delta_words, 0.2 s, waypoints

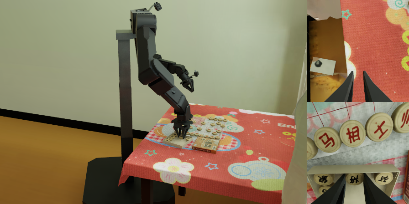R 157 779 1583, 0 100 -1, 82 -1 -57, 27. L 273 686 2121, 50 83 -25, -44 0 -90, 16. Base. Camera 797, 0 34 94, 100 0 0

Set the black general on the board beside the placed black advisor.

R right 1 up 9 away 1 tipaway 0 close 4 L right 0 tipaway 0 B500500500
